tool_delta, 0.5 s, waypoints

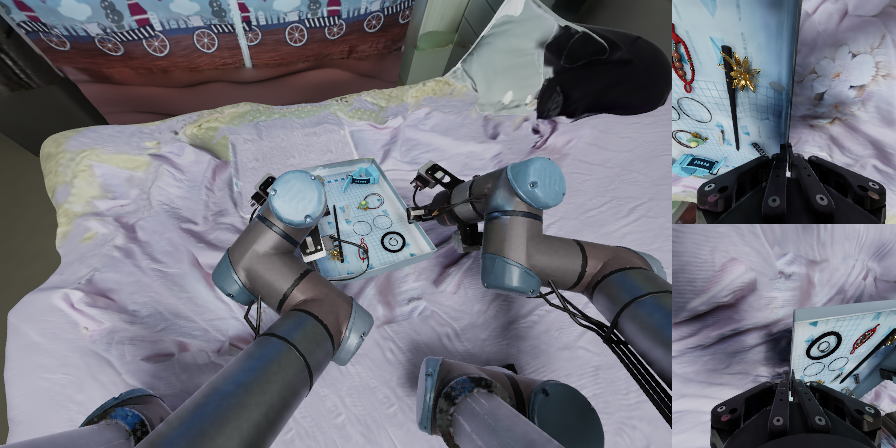R 181 634 302, -34 90 26, -93 -29 -21, 4. L -83 631 292, -11 94 33, -94 1 -33, 4. Camera 785, 0 91 41, 100 0 0

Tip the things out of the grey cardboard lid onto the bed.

R570529435504523508496 L565522440499525502496
